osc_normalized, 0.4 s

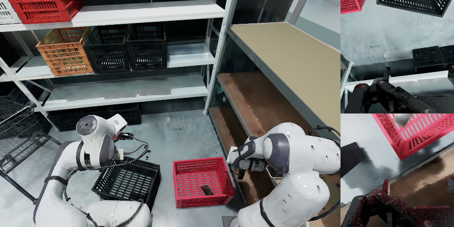R 331 -369 531, -12 -2 -99, 90 -43 -10, 88. L 343 359 912, 46 0 -89, 1 100 1, 87. Camera -129 78 1607, 68 3 -73, 3 -100 -1

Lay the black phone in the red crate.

[-0.081, -0.243, 0.493, 0.043, -0.055, 0.227, -1.00, 0.000, 0.000, 0.000, 0.000, 0.000, 0.000, -1.00]
